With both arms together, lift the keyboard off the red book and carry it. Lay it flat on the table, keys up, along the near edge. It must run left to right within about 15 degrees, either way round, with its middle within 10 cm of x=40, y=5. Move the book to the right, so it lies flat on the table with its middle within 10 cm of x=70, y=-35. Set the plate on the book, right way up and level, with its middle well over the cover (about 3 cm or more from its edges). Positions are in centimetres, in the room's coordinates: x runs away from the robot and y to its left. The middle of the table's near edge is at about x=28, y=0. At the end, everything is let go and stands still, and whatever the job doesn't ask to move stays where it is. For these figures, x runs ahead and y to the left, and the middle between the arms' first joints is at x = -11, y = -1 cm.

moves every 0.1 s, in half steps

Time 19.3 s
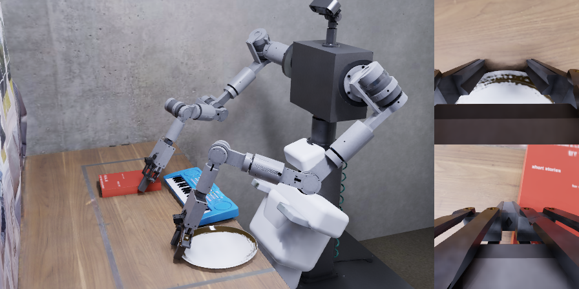C520 R423714702450582473452500588000e503660790 L467719592462592493480499598067e573661599

L570504513
Re509502493 L568506512499500497500
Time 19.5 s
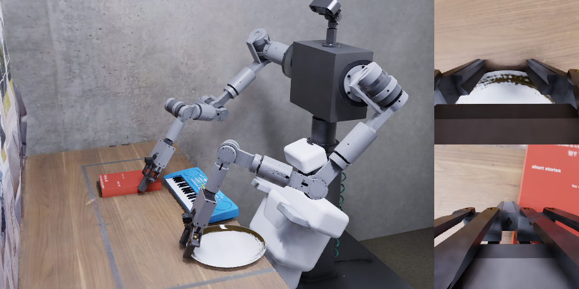C520 R423714702450582473452500588000e503660790 L474719594462592493480499598067e578665598

Re509502493 L566504511
L542490507
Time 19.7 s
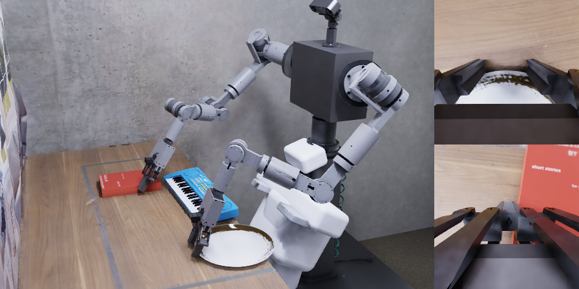C520 R423714703450582473452500588000e504660790 L480719595463593493480500598067e582668598

L520478503499500504500
L511452498497500514491e528516500
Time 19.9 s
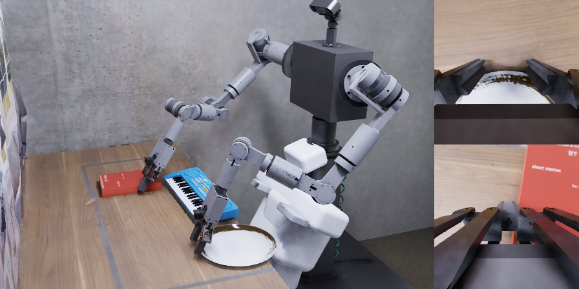C520 R423714703450582473452500588000e504660790 L482715595460591492480500598067e584669598

L517434495495502519491
L527450495486524520482
